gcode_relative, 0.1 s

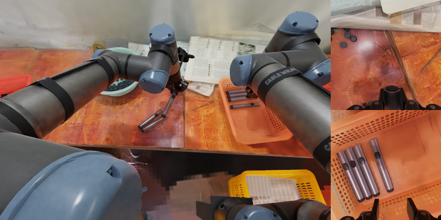R 473 -323 163, 0 -2 -100, -98 19 0, 42. L 491 -15 119, 3 -15 -99, -38 -92 13, 22. Camera 74 -2 750, 46 4 -89, 5 -100 -2

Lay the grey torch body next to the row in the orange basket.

T1 G91 G1 X-7.5 Y24.8 Z10.0 A0.8 B0.4 C-7.8 S41.9
T2 G91 G1 X-0.5 Y-18.0 Z7.1 A-3.5 B1.7 C7.0 S0.0
